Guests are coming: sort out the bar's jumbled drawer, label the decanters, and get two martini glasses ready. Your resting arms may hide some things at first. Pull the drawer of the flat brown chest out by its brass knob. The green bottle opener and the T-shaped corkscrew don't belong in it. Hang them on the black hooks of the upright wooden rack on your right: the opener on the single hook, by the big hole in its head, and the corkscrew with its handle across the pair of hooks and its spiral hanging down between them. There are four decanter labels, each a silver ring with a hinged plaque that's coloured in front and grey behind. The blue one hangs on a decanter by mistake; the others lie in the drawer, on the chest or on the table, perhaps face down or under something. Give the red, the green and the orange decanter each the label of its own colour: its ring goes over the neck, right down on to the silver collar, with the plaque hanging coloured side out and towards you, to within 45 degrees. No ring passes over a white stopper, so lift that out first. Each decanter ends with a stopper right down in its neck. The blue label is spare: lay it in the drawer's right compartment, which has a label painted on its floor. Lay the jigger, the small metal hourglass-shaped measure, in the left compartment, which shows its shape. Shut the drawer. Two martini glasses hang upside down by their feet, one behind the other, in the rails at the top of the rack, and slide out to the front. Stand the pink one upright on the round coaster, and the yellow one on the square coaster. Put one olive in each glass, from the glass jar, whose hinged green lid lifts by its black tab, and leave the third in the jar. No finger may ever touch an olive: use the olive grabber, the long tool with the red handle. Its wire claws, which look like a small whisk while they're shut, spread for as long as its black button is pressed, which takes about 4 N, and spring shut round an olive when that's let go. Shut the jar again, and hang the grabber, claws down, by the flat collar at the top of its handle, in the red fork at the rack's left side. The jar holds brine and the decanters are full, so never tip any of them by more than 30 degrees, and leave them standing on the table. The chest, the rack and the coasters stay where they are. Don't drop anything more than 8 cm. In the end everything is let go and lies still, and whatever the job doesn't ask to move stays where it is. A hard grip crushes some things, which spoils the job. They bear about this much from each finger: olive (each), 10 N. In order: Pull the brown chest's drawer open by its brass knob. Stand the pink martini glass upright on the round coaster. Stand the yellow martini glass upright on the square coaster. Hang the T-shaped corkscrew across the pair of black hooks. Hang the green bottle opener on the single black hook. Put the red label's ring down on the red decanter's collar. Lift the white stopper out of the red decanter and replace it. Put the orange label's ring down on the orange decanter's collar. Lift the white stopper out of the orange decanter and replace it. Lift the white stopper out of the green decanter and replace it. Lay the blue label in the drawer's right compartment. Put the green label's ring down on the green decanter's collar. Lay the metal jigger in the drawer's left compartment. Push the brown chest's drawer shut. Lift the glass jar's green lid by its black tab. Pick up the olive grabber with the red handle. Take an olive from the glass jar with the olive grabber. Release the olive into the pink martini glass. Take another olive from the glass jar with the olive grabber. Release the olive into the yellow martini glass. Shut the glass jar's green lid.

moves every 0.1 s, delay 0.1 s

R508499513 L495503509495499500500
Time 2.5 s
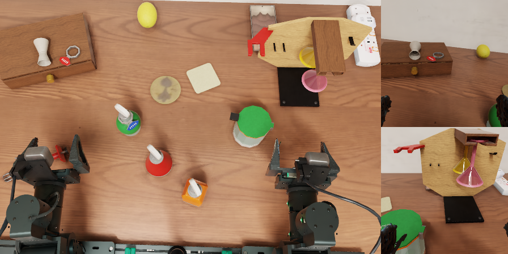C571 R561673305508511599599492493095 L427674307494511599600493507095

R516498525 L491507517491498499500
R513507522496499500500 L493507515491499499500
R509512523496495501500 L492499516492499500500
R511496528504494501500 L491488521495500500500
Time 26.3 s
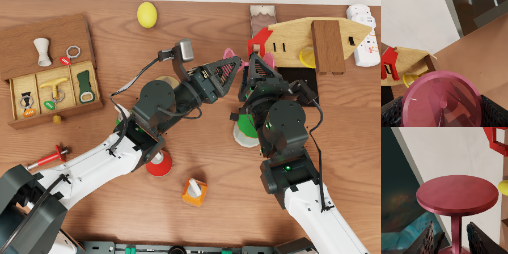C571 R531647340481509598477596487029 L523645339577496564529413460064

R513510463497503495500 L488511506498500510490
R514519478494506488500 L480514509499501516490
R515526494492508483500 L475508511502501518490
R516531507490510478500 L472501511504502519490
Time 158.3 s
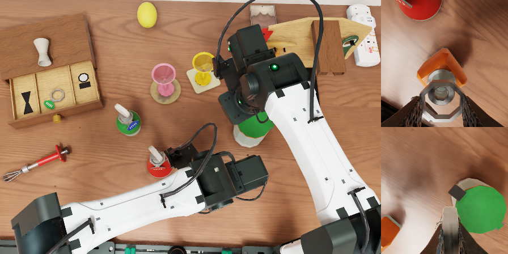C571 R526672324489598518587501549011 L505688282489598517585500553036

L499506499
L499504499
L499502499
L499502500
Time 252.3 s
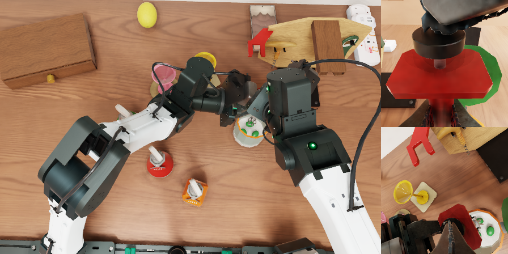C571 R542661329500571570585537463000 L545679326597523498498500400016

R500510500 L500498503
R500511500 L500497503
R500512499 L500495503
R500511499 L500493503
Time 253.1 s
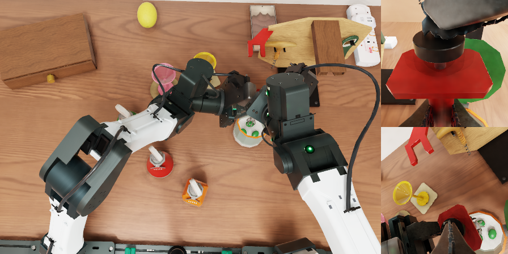C571 R542663329499570572585538464000 L545680327597523499499500400016

R500509498497499498500 L500493502
R500509498497499498500 L500494501
R500509499497499499500 L500494501
R500508499 L500494502
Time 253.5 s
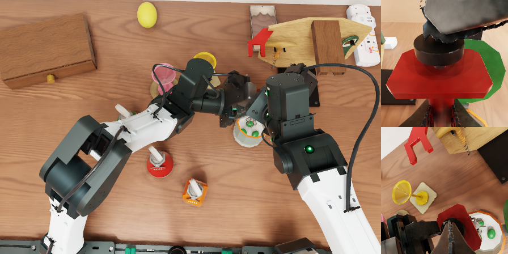C571 R542663329499570571585538464000 L545680327597523499499500400016

R500505499 L500494502
R500503499 L500494501
R500503499 L500494501
R500503499 L500495501
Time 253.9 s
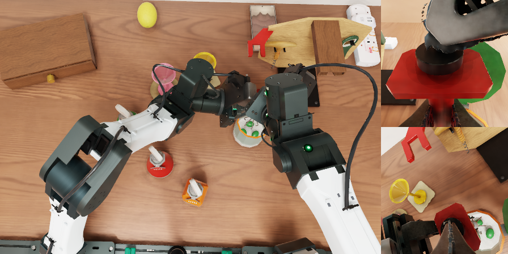C571 R542664329500571571586537464000 L545680327597523499499500400016

R500502499 L500495501
R500502499 L500495501
L500495501
L500495501
L500495501
L500495501
R500504500 L500498501
R500506500 L500501501
R500511499 L500505501
R500515499 L500508500
R500518498 L500511499
R501519497 L501513498
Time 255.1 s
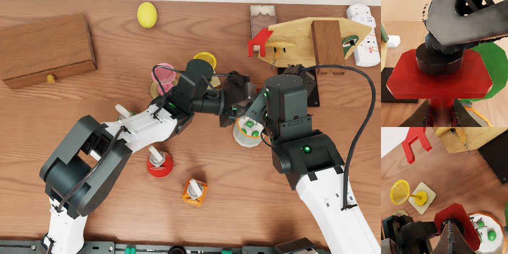C571 R542665329499569572586538465000 L545681328597524501501501400016

R501518497 L501514498
R501518497497501499500 L501516498
R501518497497501499500 L501516498
R501519497497501499500 L501516498
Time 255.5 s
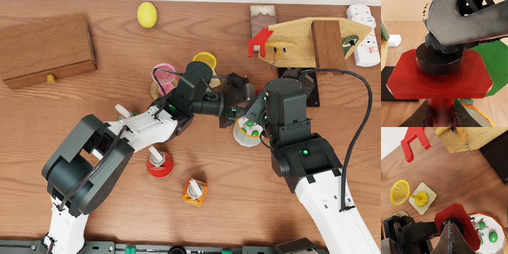C571 R542667330499568573585539466000 L544683328597523502502501400016

R500516497497500499500 L501514497
R500514497497500499500 L501511497
R500511497497500499500 L501509497
R500511497497500499500 L501509497
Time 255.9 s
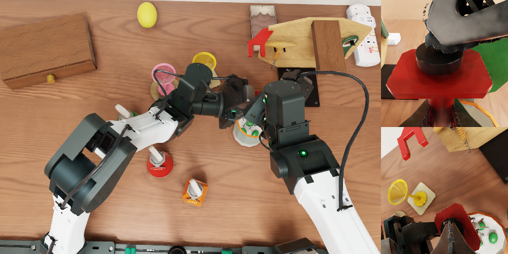C571 R542669330499568573585539466000 L545684328597523502502501400016

R500511497497500499500 L501509497
R500511497497500499500 L501509497
R500510497497500499500 L501508497
R500509497497500499500 L500507497
R500508498 L500505498
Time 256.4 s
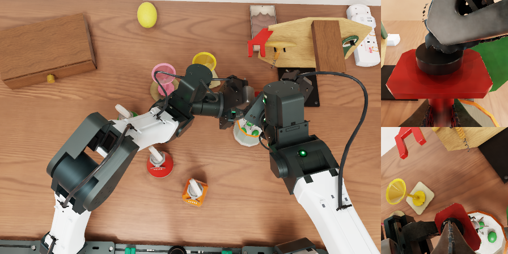C571 R542669329499568573585539465000 L545685328597522501501502400016

R499506498 L500504498
R499507498 L500504498
R500506498 L500504498
R500507498 L500504498
R500506498 L500504498
R500506498 L500504498
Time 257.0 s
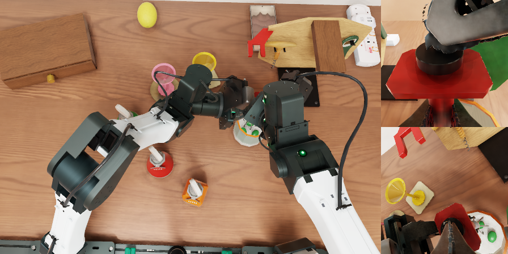C571 R542670329499568573585539465000 L545685328598522501500502400016

R500507498 L500503498
R500506498 L500503498
R500507498 L500503498
R500506498 L500503499
R500506498 L500503499
R500506498 L500503499
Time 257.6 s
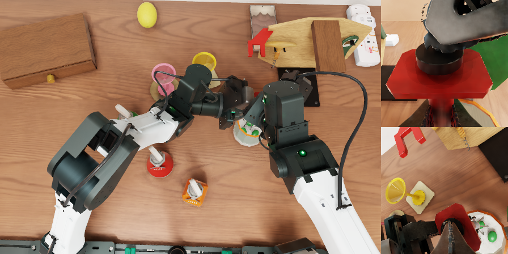C571 R542670329499568573585539465000 L545685328598522500500502400016

R500506498 L501503499
R500506498 L501503500
R500506498 L500503500
R500506498 L500503500
R500506498 L500503500
R500506498 L501502500
R500506498 L500502500
R500506498 L500502500
R500506498 L500502500
R501506498 L500502500
R501497498 L500502500
R500489498
R500478492 L500502501
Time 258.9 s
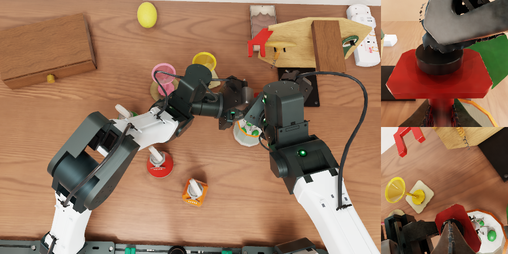C571 R542670329499570572586538465000 L545685327598522498498502400016

R498466489 L499501505
R498466487503501501500 L499500506499496501490
R497463489507501502500 L498500507499496501490
R497455498511501502500 L498494505499497500490
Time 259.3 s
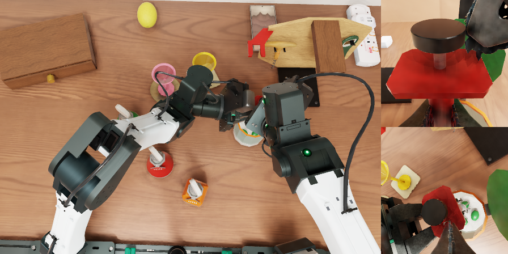C571 R543671322501578562587530461000 L545686325598522497496503400016

R497447503513502503500 L499487503499497500490
R498436505514502503500 L499476498
R498428504515502503500 L499464494
R498418503515502503500 L500447492
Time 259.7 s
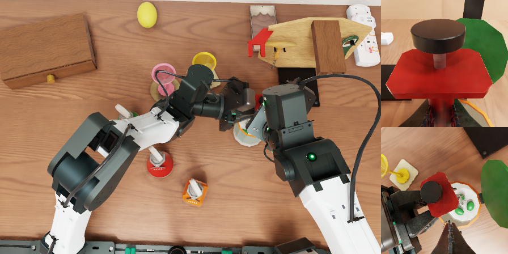C571 R543667318501580560587529460000 L545686326597524498499499400016

R499413503515502503500 L501431489503500497490
R498427507516502503500 L503439491505501496490
R498428509515501503500 L503432494506501494490
R498427506511501502500 L501431496504501496490
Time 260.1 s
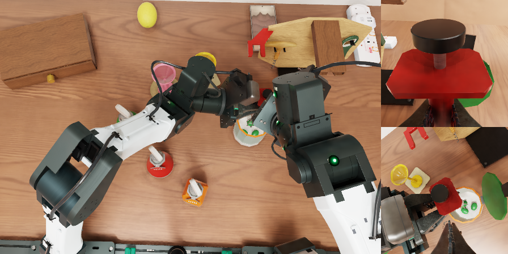C571 R543652317500578562587531461000 L544674325597526500501498400016

R487423513514497503500 L488433502504499496490
R477428519516494505500 L477432508507498494490
R468447520514490504500 L466445512507496495490
R464458520513487504500 L459459517505495496490
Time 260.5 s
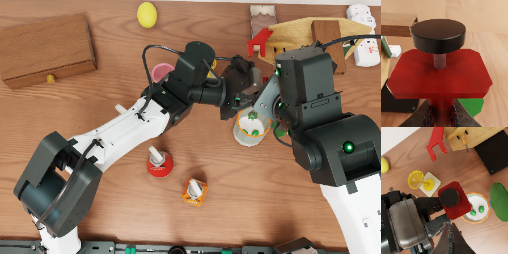C571 R539638321498577564588532465000 L542662326597526502503497400016

R465463517513487504500 L462469514505496496490
R464461518514486505500 L463476509504498497490
R462460518515486506500 L461481507504498498490
R464460517514486506500 L462485504503498499490
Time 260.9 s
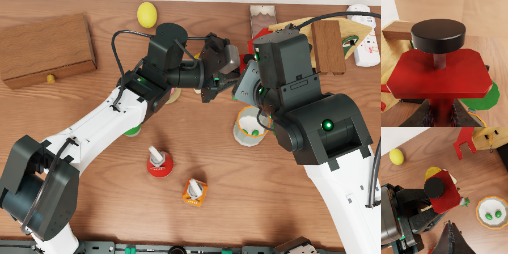C571 R529637327489576565591534476000 L531655335596524511512499401016

R462462517514486506500 L461487505503498499490
R460461519514485506500 L460488505503498499490
R462462517514486506500 L463489503503499498490
R461464517513485506500 L462490504503498499490
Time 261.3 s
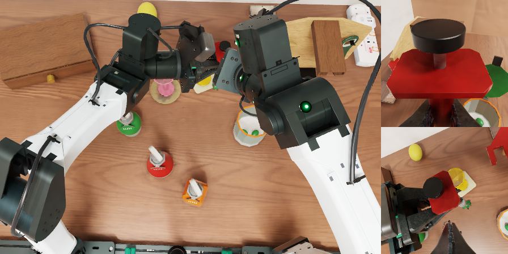C571 R519637333480573565593536489000 L519654342595524518519499402016

R459464517514484506500 L461492504503498499490
R461463516514485506500 L464491503503499499490
R461465516513485506500 L463493503503498499490
R459464518514485507500 L463493503503498499490
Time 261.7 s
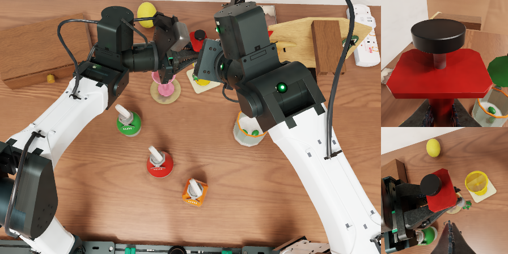C571 R509638340470571563593538502000 L507654349594524524525499403016

R461463517514485507500 L465494502503499499490
R460466515513485506500 L465495503503499499490
R461465515514485506500 L467497502503499499490
R462464514514486507500 L470498502502499499490
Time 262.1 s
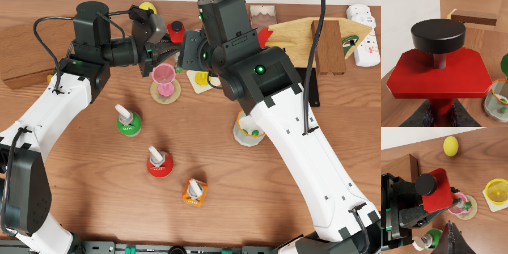C571 R500640345462569561591539513000 L497655354592524530531500405016

R471463509513489506500 L479499498
R477465507512491506500 L485505496
R480466506512493507500 L489509495501502499490
R481468506512493507500 L490512496
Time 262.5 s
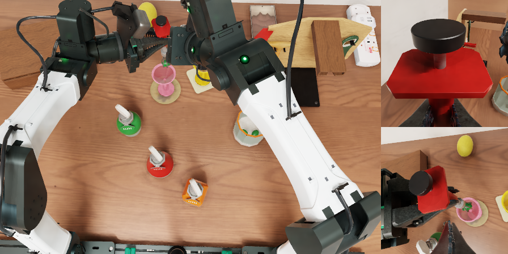C571 R492642350454567558589540523000 L489654357591523534535502406016

R484469503511495506500 L492514495
R487475501509496505500 L495515494
R489479500508497504500 L497517494499503500490
R491483499508497504500 L498518494498503500490
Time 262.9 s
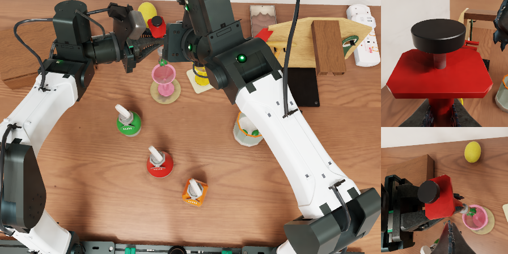C571 R490641351451564559587541527000 L487656358591522535535503406016

R491483499508497504500 L498519494
R492482498508497504500 L497519493
R492475498508498504500 L498517493
R493471497509498504500 L498514493
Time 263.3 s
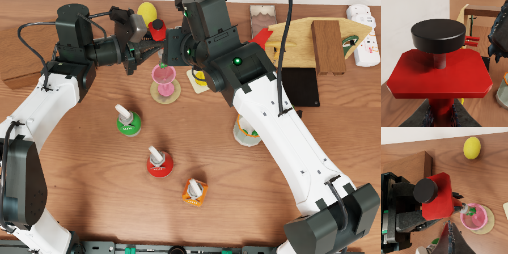C571 R489646352451565558587541527000 L487659358591522535535503406016

R493468498509498505500 L498511493
R493468498509498504500 L498509493
R493465498509498505500 L498509493
R493465498510498505500 L498507495
